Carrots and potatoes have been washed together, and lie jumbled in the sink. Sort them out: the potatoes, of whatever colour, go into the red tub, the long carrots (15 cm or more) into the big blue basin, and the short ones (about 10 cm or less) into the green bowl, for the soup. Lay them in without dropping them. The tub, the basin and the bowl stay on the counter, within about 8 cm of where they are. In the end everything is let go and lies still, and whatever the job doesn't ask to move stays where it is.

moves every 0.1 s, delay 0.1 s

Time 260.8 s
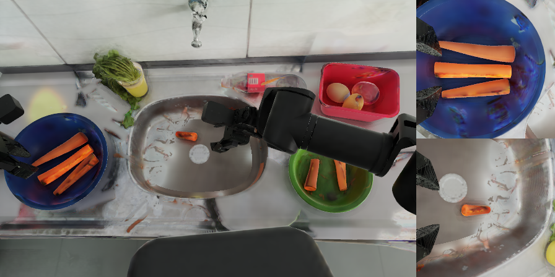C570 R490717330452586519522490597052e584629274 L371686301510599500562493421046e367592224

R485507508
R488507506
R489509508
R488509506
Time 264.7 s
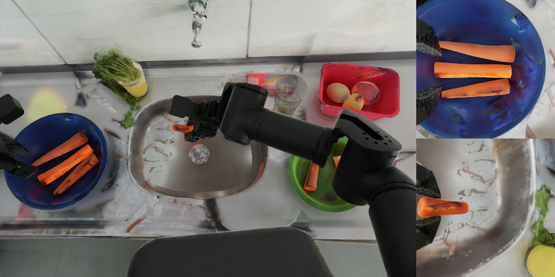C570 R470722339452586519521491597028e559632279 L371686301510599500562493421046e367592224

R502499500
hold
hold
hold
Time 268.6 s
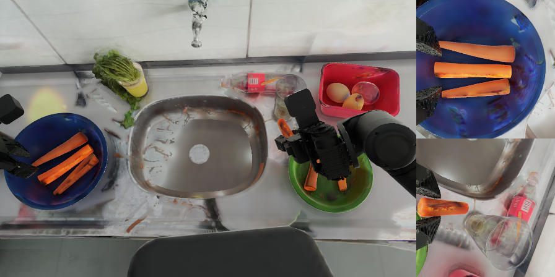C570 R545690318493587549594489534028e610633241 L371686301510599500562493421046e367592224

R519504480501509500490
R523502477502512501490
R518503479501508500490
R518505477501508500490
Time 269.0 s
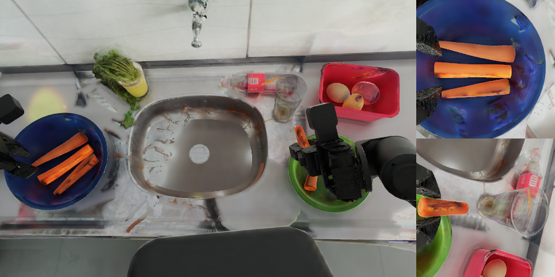C570 R554690311499585552598489519028e616629229 L371686301510599500562493421046e367592224

R522504475503511501490
R516506477501507500490e512480476
R515509473500506500490e511478476
R510505484501504500490
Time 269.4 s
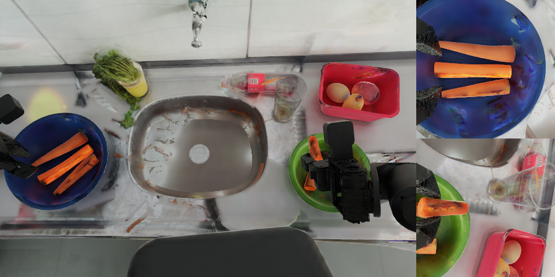C570 R561690304505583556599490506028e621623219 L371686301510599500562493421046e367592224

R503506488
R500502498
hold
hold
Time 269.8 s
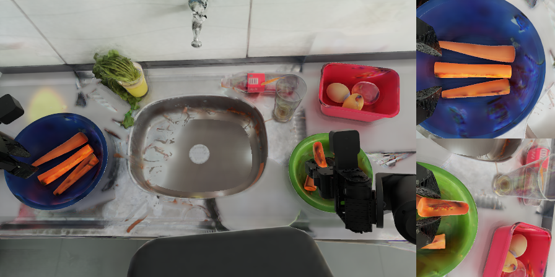C570 R563691301507583555599489504028e622620216 L371686301510599500562493421046e367592224

R504501501498507503490
R507503502496513506490
R509504504495516507490
R509503504495516507490
R509503505496516507490
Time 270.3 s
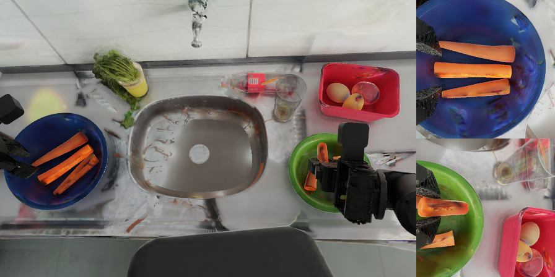C570 R566693301509587548599497487028e621623215 L371686301510599500562493421046e367592224

R510505505496517507490
R510507504495517507490
R509507504495517507490e498504505
R509507505495517507490e500501506
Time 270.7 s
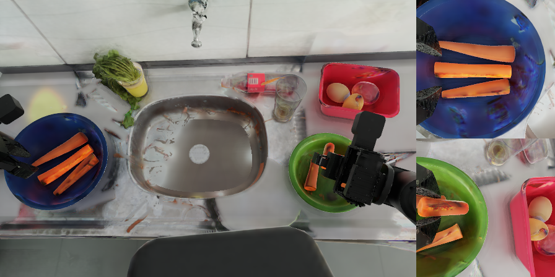C570 R569695302511592539593505464028e618628215 L371686301510599500562493421046e367592224

R509509503495515506490
R509515503497511505490
R507520502498508504490
R506519501498505502490e502498504
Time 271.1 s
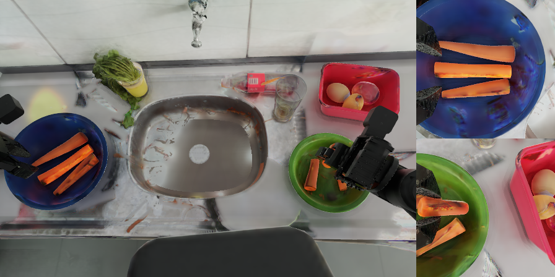C570 R573700304510594531584509447028e617629216 L371686301510599500562493421046e367592224

R502516500e504495506
R502509500500499499514
R501505500500500500514
R500498499500500500512
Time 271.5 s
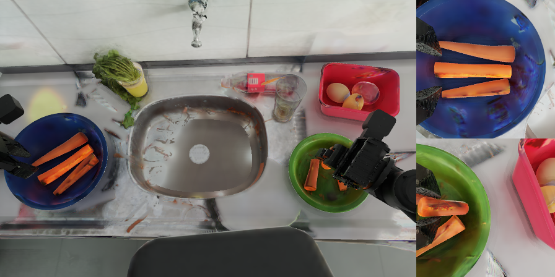C570 R574705304509595530583509444032e618628217 L371686301510599500562493421046e367592224

R500493498500500500506
R499483496e511483504
R499475494e514477505
R499471493
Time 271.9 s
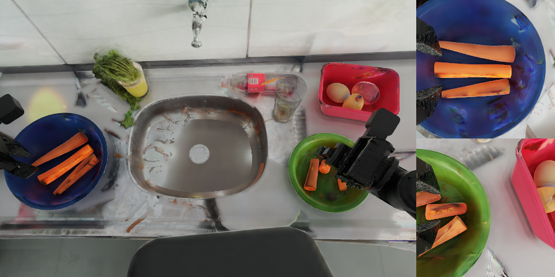C570 R573700303509595530582510444041e620625218 L371686301510599500562493421046e367592224

R498470493
R499476495e511475506
R500482496e512473509
R501491497
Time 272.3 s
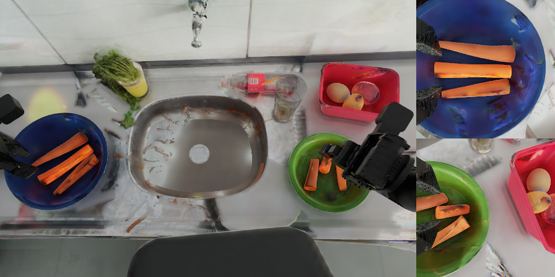C570 R572689301509595530582510444041e624617219 L371686301510599500562493421046e367592224

R500498499
hold
hold
hold
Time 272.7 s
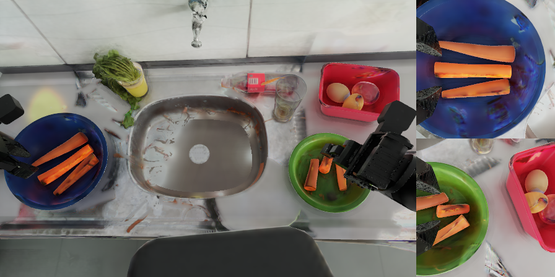C570 R573687300509595530583509445041e625613220 L371686301510599500562493421046e367592224

hold
hold
hold
hold
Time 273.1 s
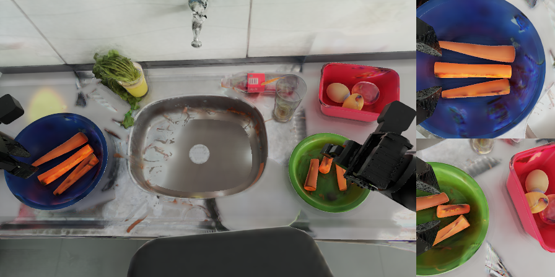C570 R572688300509595530583509445041e625613220 L371686301510599500562493421046e367592224

hold
hold
hold
hold
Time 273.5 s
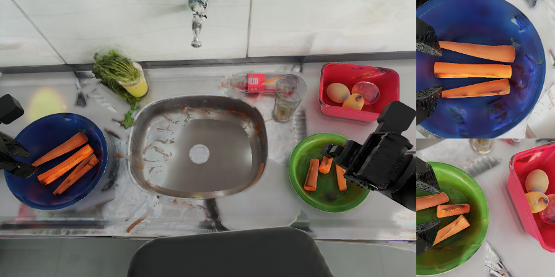C570 R573688300509595530583509444041e625613220 L371686301510599500562493421046e367592224

hold
hold
hold
hold
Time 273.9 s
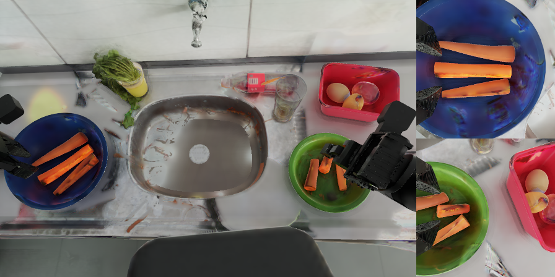C570 R573688300509595530583509444041e625613220 L371686301510599500562493421046e367592224

done
